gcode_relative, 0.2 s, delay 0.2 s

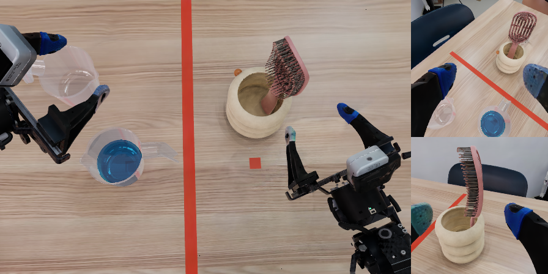R 315 -185 184, 93 37 0, 37 -93 -2, 75. L 340 103 329, 57 -71 -41, -78 -63 0, 71. Camera 127 -26 819, 25 -1 -97, -3 -100 0

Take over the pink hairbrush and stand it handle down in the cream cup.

T1 G91 G1 X0.7 Y0.2 Z-0.2 A0.0 B0.0 C0.0 S76.2
T2 G91 G1 X0.0 Y0.0 Z0.0 A0.0 B0.0 C0.0 S71.4
